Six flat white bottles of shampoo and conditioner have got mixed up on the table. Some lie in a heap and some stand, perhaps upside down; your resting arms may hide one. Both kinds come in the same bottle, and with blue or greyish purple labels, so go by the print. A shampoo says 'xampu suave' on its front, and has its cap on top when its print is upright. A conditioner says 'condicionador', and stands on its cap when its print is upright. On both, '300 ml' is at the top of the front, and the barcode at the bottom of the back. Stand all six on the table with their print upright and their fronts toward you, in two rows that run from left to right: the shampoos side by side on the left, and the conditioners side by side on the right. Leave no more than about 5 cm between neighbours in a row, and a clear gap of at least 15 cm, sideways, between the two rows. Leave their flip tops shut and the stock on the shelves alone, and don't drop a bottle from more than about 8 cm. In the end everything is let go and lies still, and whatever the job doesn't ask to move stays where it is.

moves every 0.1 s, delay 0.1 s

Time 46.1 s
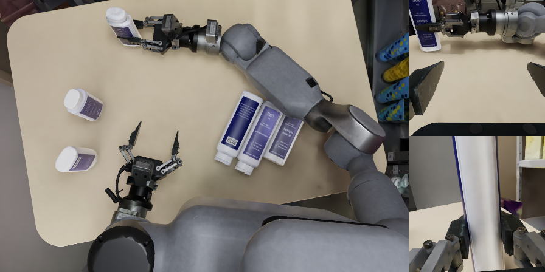C586 R451742335401501512512500599033e585717260 L479731275524527593597499475089e438654137

hold
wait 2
R500500500500500500521
R500500500500500500521
R500500500500500500518
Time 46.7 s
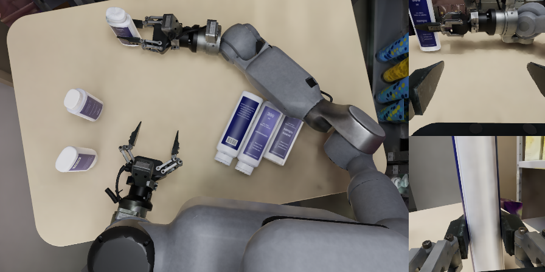C586 R451741335401500512512500599040e585717260 L479731275524527593597499475089e438654137

R501504500500500499507
R501504500
R501503500
R501503500
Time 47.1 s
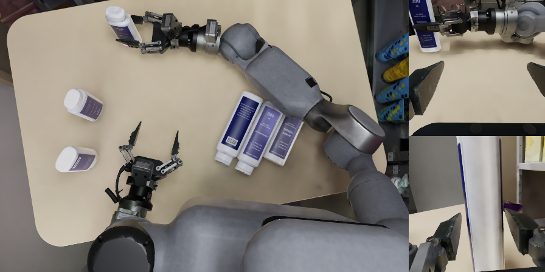C586 R451741335401500512512500599052e585717260 L479731275524527593597499475089e438653137

R501502500
R511501499 L495492498502501500500
R521501498 L490484496504503500500
R537502496501500499500 L482474491506505502500
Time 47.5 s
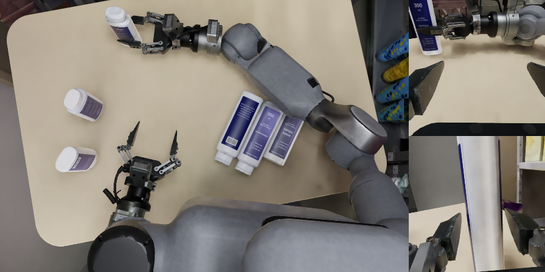C586 R453741334401501512512500599052e588717259 L478728274525524594597499474089e437650138

R547500493502500499500 L476465489507506503500
R538498490512499495500 L469460486505506503500
R523497485521498491500e538488499 L465456485504505504500e514440507
R509493481524497491500e531487502 L461466485501502504500e540458492
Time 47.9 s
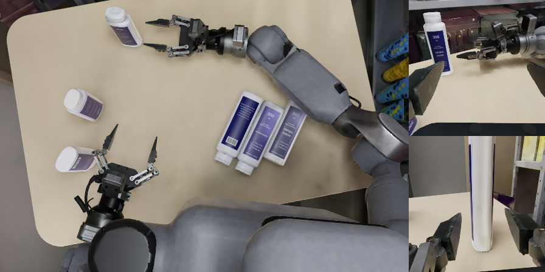C586 R468742332401505512512487599052e602716256 L467713270532516593594503467089e433632142

R504494480525497491500 L454474488499499504500
R500495480525497492528 L447486488496498502500
R497494480524497493528 L441494486494497500500e524495493
R495494482524497493520 L445499485494495500500e522503491
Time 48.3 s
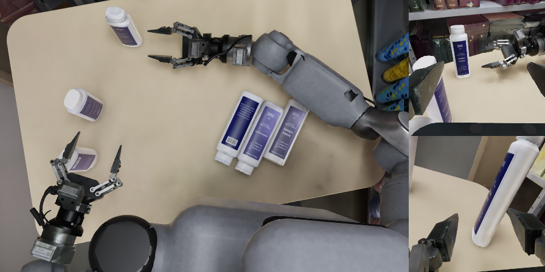C586 R470740325402514513504452587066e611712256 L449703265531519593595502468089e445620140

R494494481525497492507 L450499486494494501500
R492494481525498493500 L463499488495496500500
R491494480524497493500 L472500490496497500500e514508493
R490495480523497493500 L485500494498498500500e518519488
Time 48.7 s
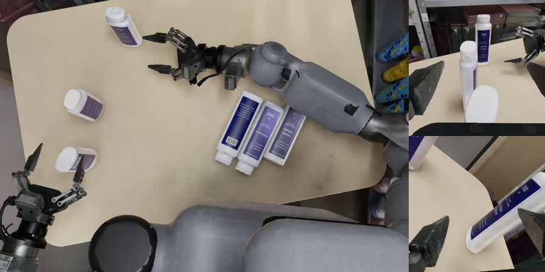C586 R467739319404521517495423564079e615710256 L432702260526526593596499474089e450619138

R490493482524498493500 L493498499
R489494480525497493500 L498499500
R489494479525497494500 Le517522490
R489495480524497494500 Le521529487
